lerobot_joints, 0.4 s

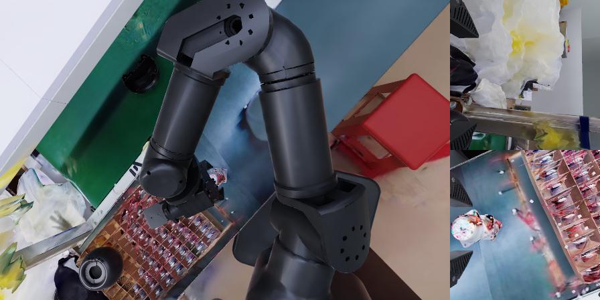R joints -131 -62 133 -142 -156 50 -56, 224 -199 124, -1 -1 -100, 65 -76 0, 61. L joints 3 13 35 -144 8 63 -43, 481 349 240, 94 -23 -25, -24 -97 -2, 108. Camera 94 -336 853, 16 6 -99, -96 -24 -17
{"right_j1.pos": -130.7, "right_j2.pos": -61.8, "right_j3.pos": 133.0, "right_j4.pos": -142.1, "right_j5.pos": -156.4, "right_j6.pos": 49.7, "right_j7.pos": -55.8, "right_grip.pos": 57, "left_j1.pos": 3.0, "left_j2.pos": 12.7, "left_j3.pos": 35.2, "left_j4.pos": -144.4, "left_j5.pos": 7.7, "left_j6.pos": 62.9, "left_j7.pos": -42.9, "left_grip.pos": 100}

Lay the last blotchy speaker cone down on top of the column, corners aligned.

{"right_j1.pos": -141.8, "right_j2.pos": -61.8, "right_j3.pos": 130.7, "right_j4.pos": -139.7, "right_j5.pos": -172.2, "right_j6.pos": 56.7, "right_j7.pos": -60.5, "right_grip.pos": 58, "left_j1.pos": 3.0, "left_j2.pos": 12.7, "left_j3.pos": 35.2, "left_j4.pos": -144.4, "left_j5.pos": 7.7, "left_j6.pos": 62.9, "left_j7.pos": -42.9, "left_grip.pos": 100}
